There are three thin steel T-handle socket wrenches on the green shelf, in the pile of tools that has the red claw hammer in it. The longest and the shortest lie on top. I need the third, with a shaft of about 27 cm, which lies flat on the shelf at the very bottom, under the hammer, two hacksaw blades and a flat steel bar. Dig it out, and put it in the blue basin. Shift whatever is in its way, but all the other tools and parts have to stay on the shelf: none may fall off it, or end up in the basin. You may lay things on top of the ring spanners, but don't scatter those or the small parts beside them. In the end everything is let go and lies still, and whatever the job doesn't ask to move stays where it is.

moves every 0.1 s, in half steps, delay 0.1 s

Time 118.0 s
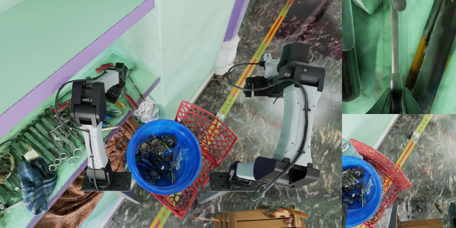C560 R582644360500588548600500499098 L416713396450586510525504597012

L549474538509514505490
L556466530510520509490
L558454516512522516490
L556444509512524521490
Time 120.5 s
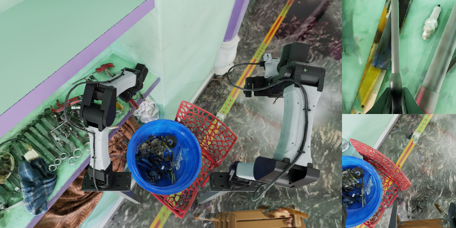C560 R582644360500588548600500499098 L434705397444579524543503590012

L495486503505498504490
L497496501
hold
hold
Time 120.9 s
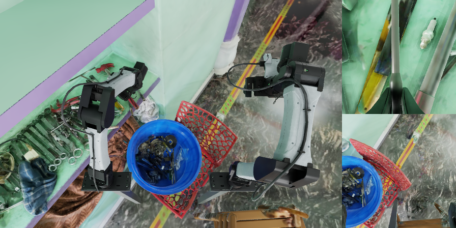C560 R582644360500588548600500499098 L433702397442577526543502590012

L526492485501504503490
L549484469501508503490
L570478457502512501490
L560480469504510499490
L556482469504510499490
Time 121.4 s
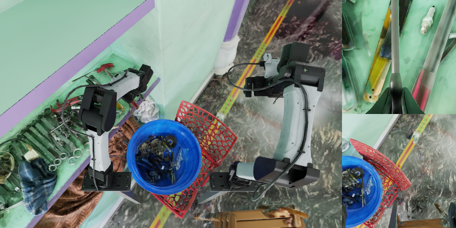C560 R582644360500588548600500499098 L440700393443577528547503588012

L556486461502510501490
L567486454502512501490
L557488466503510499490
L555488465503510499490
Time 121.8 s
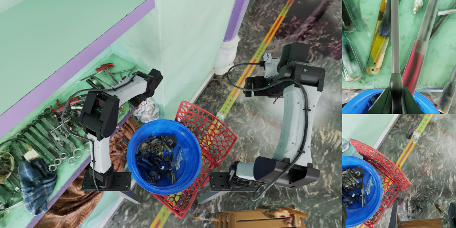C560 R582644360500588548600500499098 L450697387445577533553502585012

L555492459502512501490
L564494449502516501490
L552496462502512501490
L548498461500516500490
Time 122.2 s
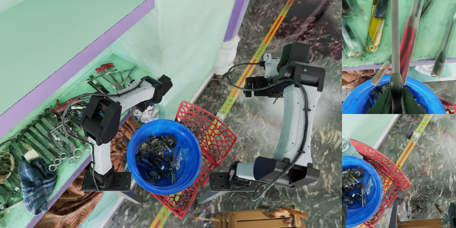C560 R582644360500588548600500499098 L460695380448576538560501580012

L550500455498522499490
L559502445496528499490
L569502440496534499490
L569508440494534498490
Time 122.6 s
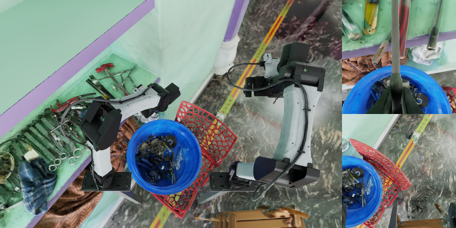C560 R582644360500588548600500499098 L468694372453576544569501573012

L569512440494534498490
L570514438492534498490
L570516436492536498490
L570516436492536500490
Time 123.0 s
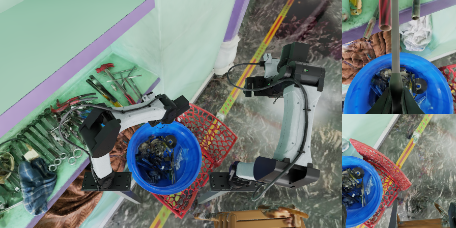C560 R582644360500588548600500499098 L479694363462577551581501559012

L569516436490536499490
L569518436490536499490
L563518440492536500490
L564526438492538500490
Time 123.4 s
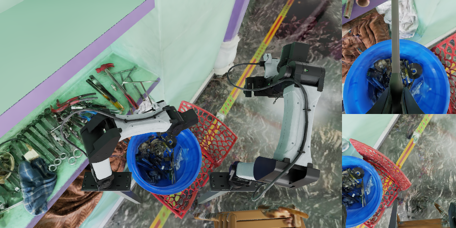C560 R582644360500588548600500499098 L490696353473578556590501543012

L562534438492542500490
L548532446491536501490
L542542446489530503490
L544550447489526503490
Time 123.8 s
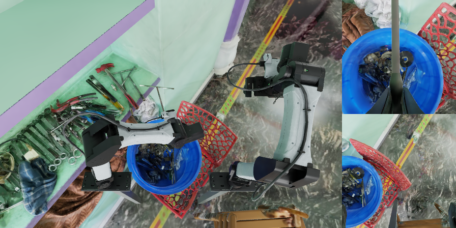C560 R582644360500588548600500499098 L499699345485580559597499526012

L541554450491522503490
L532574451489516507490
L523596455489510509490
L516606455486508510490
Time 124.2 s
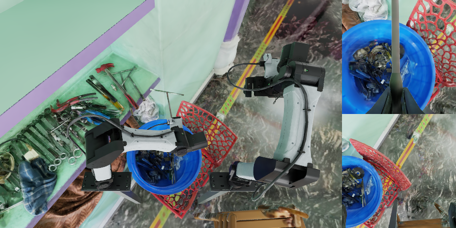C560 R582644360500588548600500499098 L506704339493580559599496516012

L509610457487506508490
L505612464487504507490
L499616464489502509490
L493594470489502509490
